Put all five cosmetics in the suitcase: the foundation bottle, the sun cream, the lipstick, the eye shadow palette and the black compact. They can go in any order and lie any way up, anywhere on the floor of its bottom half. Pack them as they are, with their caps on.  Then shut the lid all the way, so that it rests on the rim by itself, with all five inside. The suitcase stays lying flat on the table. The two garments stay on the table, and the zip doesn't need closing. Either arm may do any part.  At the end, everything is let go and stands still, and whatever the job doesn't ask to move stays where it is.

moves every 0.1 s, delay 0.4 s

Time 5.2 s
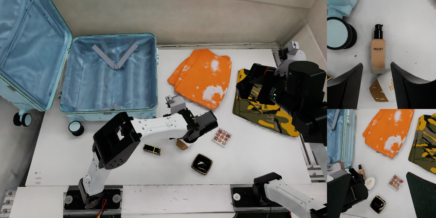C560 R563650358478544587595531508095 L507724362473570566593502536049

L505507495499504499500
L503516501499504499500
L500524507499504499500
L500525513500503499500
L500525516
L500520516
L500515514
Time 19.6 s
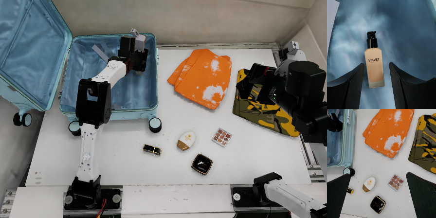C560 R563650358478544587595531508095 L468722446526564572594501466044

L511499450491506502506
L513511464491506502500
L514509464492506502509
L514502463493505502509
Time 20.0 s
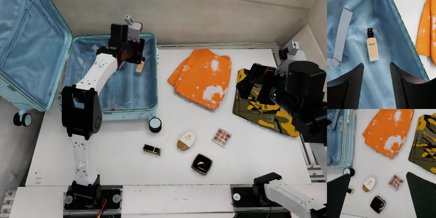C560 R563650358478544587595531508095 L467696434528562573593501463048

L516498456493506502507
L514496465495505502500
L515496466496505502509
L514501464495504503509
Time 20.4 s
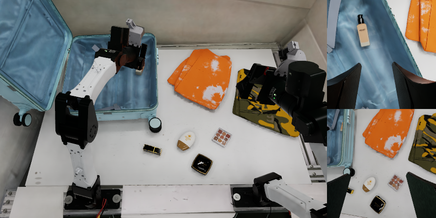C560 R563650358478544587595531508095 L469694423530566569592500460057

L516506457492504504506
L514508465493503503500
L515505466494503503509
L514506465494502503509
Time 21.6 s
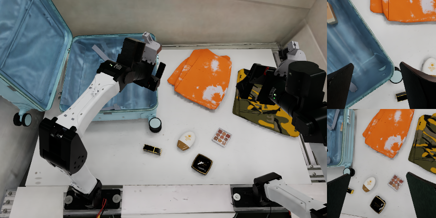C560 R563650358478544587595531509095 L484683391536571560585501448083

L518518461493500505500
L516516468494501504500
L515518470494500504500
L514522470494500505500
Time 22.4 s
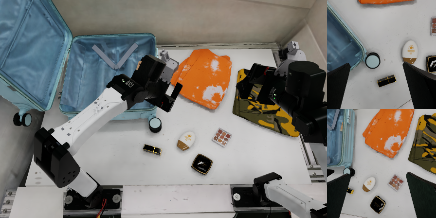C560 R563650358478544587595531509095 L495684371538575554581501442091

L518534471495500505500
L518527477497500504500
L519530483497500502500
L518537489498499502500
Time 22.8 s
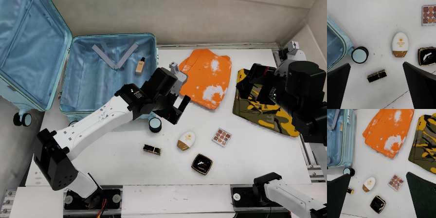C560 R563650358478544587595531509095 L501688361538578550579501438091

L520548486497500504500
L518541489497501504500
L519545494497501504500
L518548499497500503500
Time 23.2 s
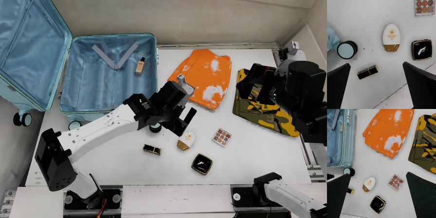C560 R563650358478544587595531509095 L505693353537580546577501436091

L518554499497501503500
L516549498497501504500
L515543501498501503500
L514536504498501502500
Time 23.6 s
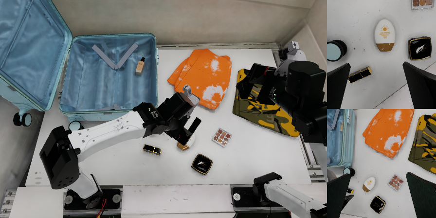C560 R563650358478544587595531509095 L510703348537582544576501435091

L513535504
L509536503498502503500
L507535501497502503500
L506531501497502503500
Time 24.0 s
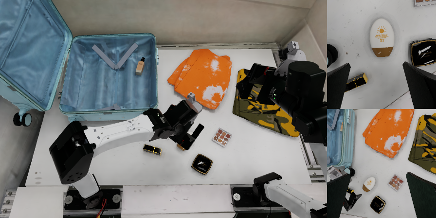C560 R563650358478544587595531509095 L513713348536584542575501434091

L506528500497502503500
L504528500497502503500
L503529500497502504500
L503529500497502504500
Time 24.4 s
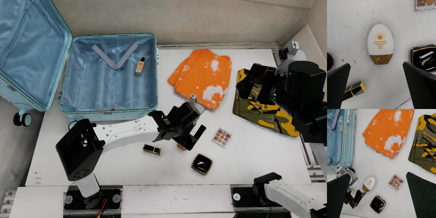C560 R563650358478544587595531509095 L515718350536583542575501434091

L502528499497502504500
L501525498497503504500
L500521498497502503500
L499520498497502504500
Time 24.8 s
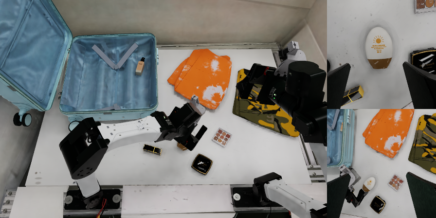C560 R563650358478544587595531509095 L517720350536583542575500434091

L499521497497502504500
L499521497497502504500
L498519497498502504500
L498512498498502503500
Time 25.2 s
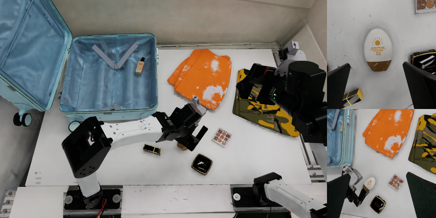C560 R563650358478544587595531509095 L518722351537583541575500434091

L500504499
L501498501
L502497501
L501498501
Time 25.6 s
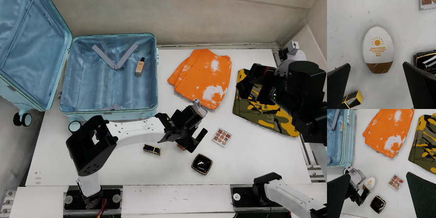C560 R563650358478544587595531509095 L517727350534586539574501433091

L501497501
L501497501
L501498501
L501498501
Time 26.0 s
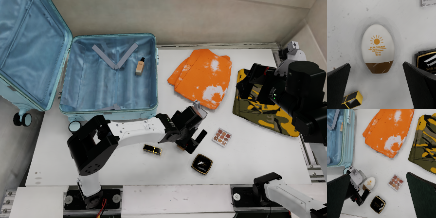C560 R563650358478544587595531509095 L517728350534586538573501432091

L501498501
L501498501
L501498501
L501498501
L501498501
L501498501
L501498501
L501498501
L501498501
L502498501
L504505502501496499500
L506511504501493499500
L507517504500491500500
L504517505500492501500
L503515504501494501500
L503511504501495500500
L504510505502496500500
L503513504501497500500
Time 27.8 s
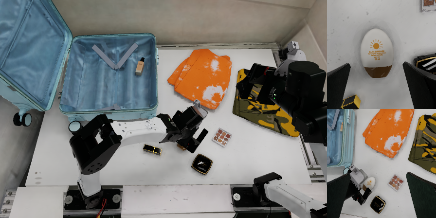C560 R563650358478544587595531509095 L518730351534586539575500434091

L502514504501497501500
L502513504501497501500
L501511504501497501500
L500509503501497501500
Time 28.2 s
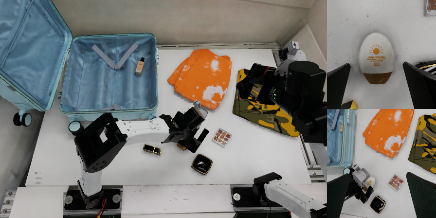C560 R563650358478544587595531509095 L519732352533586539577500436091

L499505503501497500500
L499504502
L499504502
L498504501
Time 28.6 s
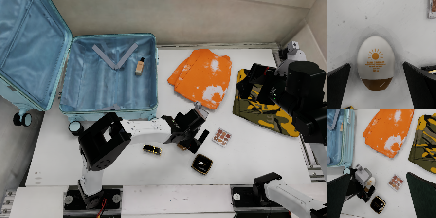C560 R563650358478544587595531509095 L520735352533586539577500436091

L497505501
L497505500
L497505499
L497504499
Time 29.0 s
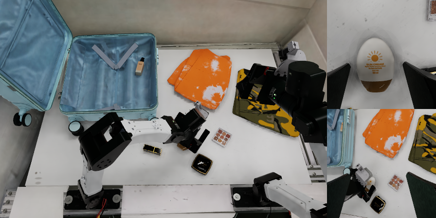C560 R563650358478544587595531509095 L521735352533585540577500436091

L497503498
L498502498
L498502498
L498502498
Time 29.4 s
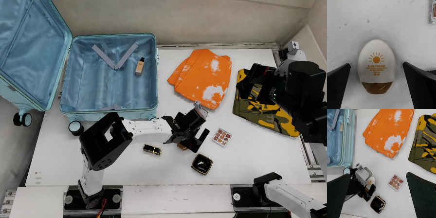C560 R563650358478544587595531509095 L521735353532585541579500438091

L498502498
L498502498
L498502498
L499501499
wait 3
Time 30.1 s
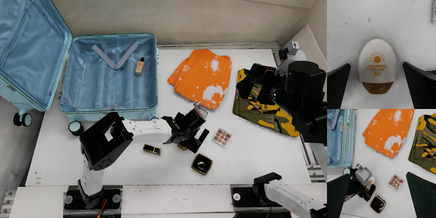C560 R563650358478544587595531509095 L520736353532585541579501438091

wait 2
L501499500500501500460
L501499500500501500460
L501499500500501500460
L501499500500500500460
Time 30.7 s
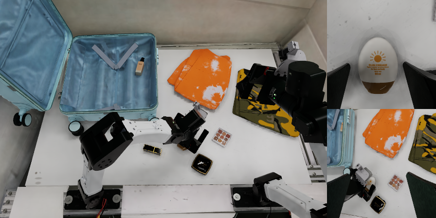C560 R563650358478544587595531509095 L520736353531586541579501438091

L501499500500500500460
L501499500500500500460
L499487498
L498474496
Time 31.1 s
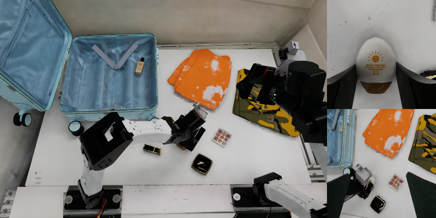C560 R563650358478544587595531509095 L520736353531586541579501438061

L495452492
L494431490
L499434493502500497490
L501450497503500496490
L498476497
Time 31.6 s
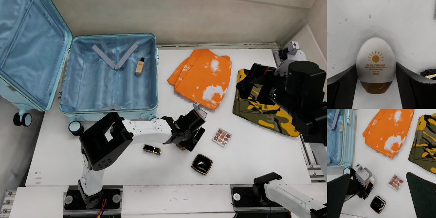C560 R563650358478544587595531509095 L519736352530586541579501438061

L494494497
L496495498
L498494499
L500493500
